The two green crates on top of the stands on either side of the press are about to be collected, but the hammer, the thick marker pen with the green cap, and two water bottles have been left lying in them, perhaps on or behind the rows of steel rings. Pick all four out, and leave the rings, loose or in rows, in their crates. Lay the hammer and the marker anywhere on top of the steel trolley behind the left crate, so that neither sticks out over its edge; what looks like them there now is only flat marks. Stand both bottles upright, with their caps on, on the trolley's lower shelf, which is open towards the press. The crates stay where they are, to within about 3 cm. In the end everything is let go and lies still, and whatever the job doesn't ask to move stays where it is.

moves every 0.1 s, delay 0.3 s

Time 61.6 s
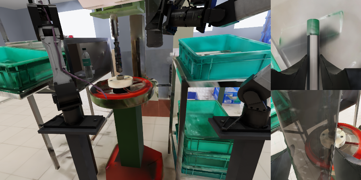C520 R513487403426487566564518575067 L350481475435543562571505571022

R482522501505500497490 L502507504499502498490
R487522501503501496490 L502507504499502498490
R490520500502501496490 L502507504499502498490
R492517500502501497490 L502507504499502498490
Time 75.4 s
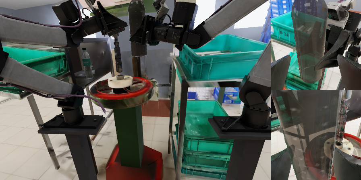C520 R497494404422478559559505580067 L493482401595476521520493402086

L512476509507494494500
L509478507507494495500
L504479504506495495500
L503478503506496495500
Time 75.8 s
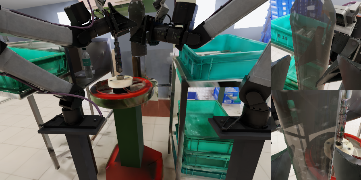C520 R497494404422478559559505580067 L500482404594473522521493402086

L503478502506497495500
L505479502506498496500
L505480501506498496500
L505479501506498496500
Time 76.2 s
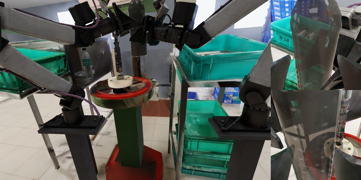C520 R497494404422478559559505580067 L503482406593472524523493403086

L502479500506498496500
L499478500506498496500
L497478498506498495500
L497479498505498496464
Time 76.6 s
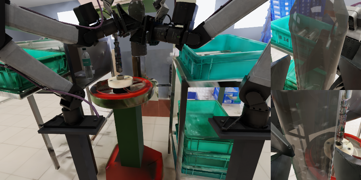C520 R497494404422478559559505580067 L506483407593474525524493403086

L497480498505499496464
L496480500505498496478
L496480501505497496482
L496480500505498496482
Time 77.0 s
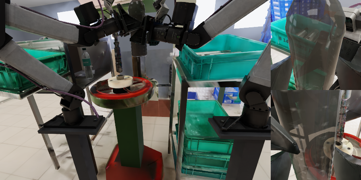C520 R497494404423478559560505580067 L507482407593473524523494403070

L495480501505497496482
L495480501505497496490
L495480501505497496490
L495480501505497496490
L495480501505497496490
L495480501505497496490
L495480501504497496490
L496481501504498496490
L496483500504498496490
L496483500504498496490
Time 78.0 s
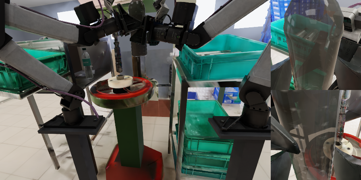C520 R497494405423477559560505580067 L507482406593473524523494403068

R500501499499500499520 L496483500504498496490
R500501499499500499520 L496483501504498496490
R500501499500500499516 L496483500504498496490
L496486499503499496490
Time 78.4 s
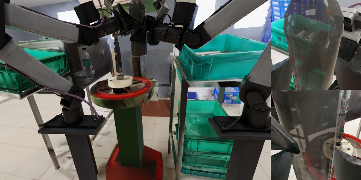C520 R497494405423477559560505580069 L507482407593473524523495403068

L497487498503500496490
R500502501 L497487497503500497490
R509504495 L497490498502500497490
R518507488 L497490498
